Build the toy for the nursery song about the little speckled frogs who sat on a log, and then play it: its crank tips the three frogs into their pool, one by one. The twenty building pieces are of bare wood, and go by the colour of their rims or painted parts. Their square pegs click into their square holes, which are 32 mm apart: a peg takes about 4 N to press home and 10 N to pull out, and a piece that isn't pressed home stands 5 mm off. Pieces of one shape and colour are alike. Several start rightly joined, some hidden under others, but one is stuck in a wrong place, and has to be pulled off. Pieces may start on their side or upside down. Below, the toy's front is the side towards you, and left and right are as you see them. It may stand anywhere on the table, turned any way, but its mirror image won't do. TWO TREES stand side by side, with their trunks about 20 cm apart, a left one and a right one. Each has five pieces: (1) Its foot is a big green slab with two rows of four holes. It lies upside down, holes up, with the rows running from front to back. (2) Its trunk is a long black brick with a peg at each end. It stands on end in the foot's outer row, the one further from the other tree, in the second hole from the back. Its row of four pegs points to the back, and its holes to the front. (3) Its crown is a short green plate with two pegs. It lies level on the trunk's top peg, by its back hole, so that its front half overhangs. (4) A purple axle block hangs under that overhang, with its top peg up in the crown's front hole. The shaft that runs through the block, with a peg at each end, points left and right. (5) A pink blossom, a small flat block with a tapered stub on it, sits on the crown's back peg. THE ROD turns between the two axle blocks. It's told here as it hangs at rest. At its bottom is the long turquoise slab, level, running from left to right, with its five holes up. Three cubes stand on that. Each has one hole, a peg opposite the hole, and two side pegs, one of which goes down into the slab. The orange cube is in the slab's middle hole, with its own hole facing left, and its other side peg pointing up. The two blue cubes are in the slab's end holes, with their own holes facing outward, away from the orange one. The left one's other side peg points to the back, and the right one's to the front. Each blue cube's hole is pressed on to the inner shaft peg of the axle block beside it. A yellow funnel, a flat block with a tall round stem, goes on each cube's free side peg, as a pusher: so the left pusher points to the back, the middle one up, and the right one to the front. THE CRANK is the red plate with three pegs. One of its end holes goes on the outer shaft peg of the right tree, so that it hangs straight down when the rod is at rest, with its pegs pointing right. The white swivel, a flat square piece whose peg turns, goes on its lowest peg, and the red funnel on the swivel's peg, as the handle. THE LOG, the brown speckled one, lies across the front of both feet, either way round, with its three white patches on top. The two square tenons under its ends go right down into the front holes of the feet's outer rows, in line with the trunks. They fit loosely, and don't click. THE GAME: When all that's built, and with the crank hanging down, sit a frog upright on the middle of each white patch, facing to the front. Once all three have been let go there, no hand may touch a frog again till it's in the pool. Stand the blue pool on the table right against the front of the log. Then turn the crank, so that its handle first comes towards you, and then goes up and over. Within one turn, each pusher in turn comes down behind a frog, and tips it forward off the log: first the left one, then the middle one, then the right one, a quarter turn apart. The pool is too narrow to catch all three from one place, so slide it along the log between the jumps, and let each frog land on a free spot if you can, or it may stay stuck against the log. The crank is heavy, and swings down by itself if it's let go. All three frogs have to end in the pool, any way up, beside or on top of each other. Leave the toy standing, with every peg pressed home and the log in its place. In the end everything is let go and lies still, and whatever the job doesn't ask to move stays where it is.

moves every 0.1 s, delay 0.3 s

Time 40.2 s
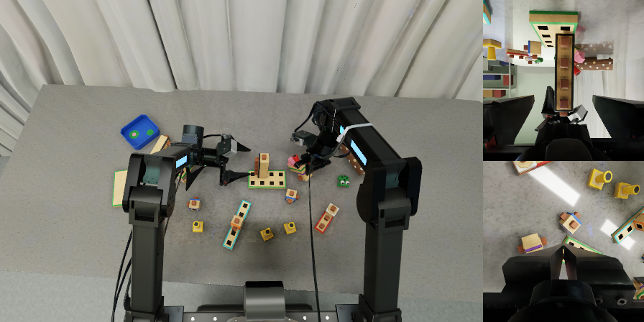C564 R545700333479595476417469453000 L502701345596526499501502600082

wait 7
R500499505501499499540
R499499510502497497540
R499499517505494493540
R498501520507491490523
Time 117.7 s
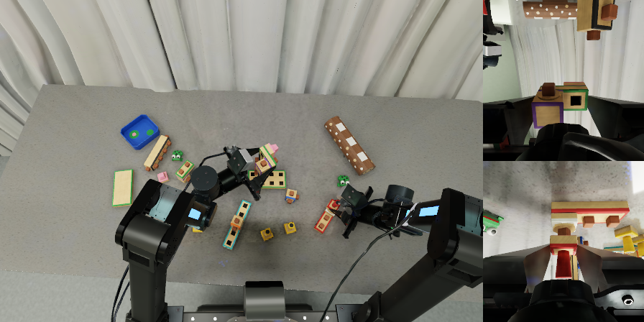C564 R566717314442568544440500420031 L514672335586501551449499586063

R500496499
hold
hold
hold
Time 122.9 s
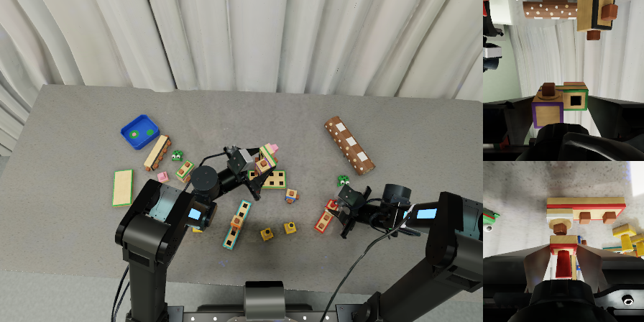C564 R565716313443570543440500420031 L514672335586501551449499586063

R511490493
R509492494498500498490
R505496496
R502499498
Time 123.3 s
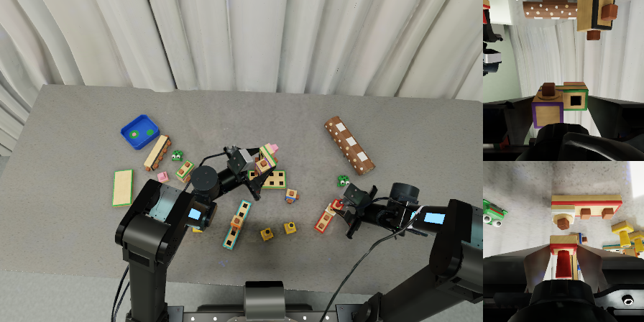C564 R568711312445572542440500420031 L514672335586501551449499586063

hold
hold
hold
R501500501500498500490
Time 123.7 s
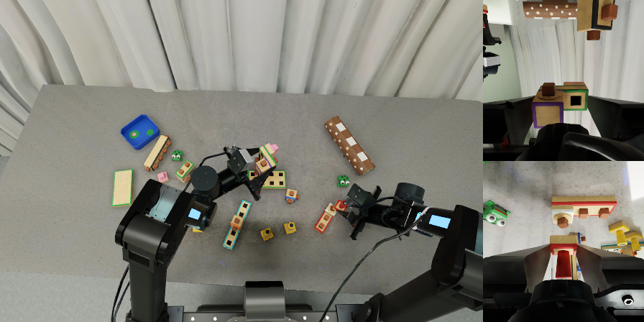C564 R569710311445573541440500420031 L514672335586501551449499586063

R500500501501496500490
R497501502500491500490
R495501501500487500490
R493500501500483501490
R492501500500481501490
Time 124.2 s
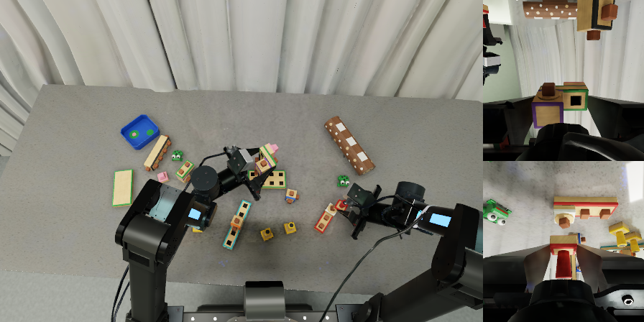C564 R570710311444573540442501418031 L514672335586501551449499586063

R491501500500480502490
R491501500500480502490
R492502499500482502490
R493502497499483502490
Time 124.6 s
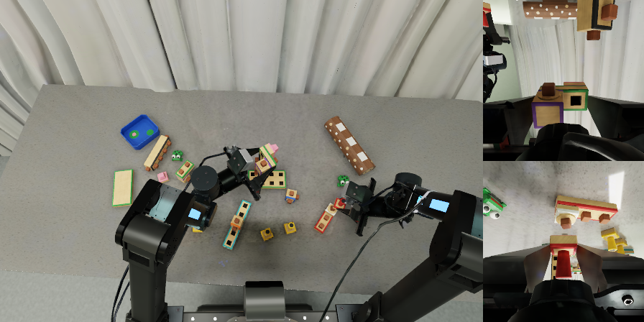C564 R569711313439574528460501408031 L514672335586501551449499586063

R495505497499489501490
R496507496499493501490
R497508497499496501490
R498507498
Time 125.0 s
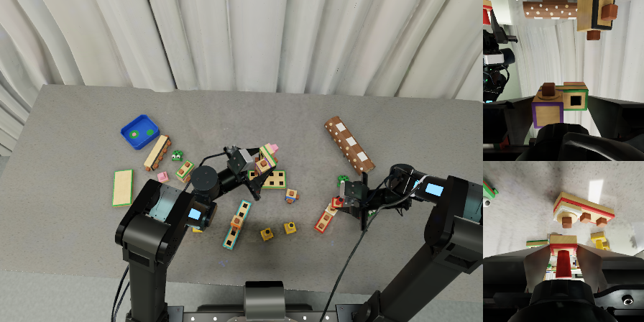C564 R567712314433573515480502402031 L514672335586501551449499586063

R498507498
R498505498
R498503499
R498501499
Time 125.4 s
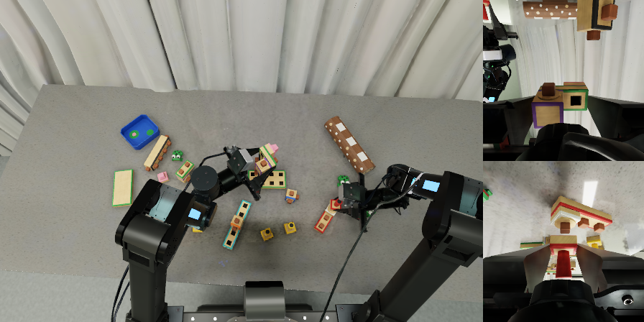C564 R567714313432573512484501401031 L514672335586501551449499586063

R498501498
R498501498
R498501498
R498501498
R499501499
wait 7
